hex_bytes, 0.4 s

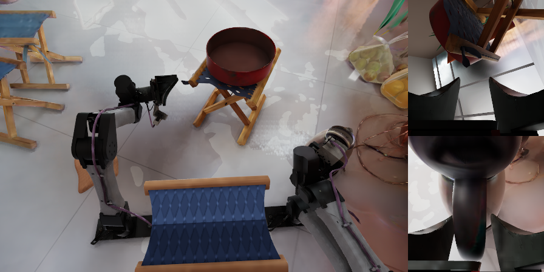R 413 712 336, 75 24 62, 64 -1 -77, 60. L -123 583 610, 99 -4 16, -5 82 57, 51. Camera 850, -2 85 52, 100 2 0

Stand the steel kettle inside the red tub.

8067FC8008048028085C0800800800800800800670
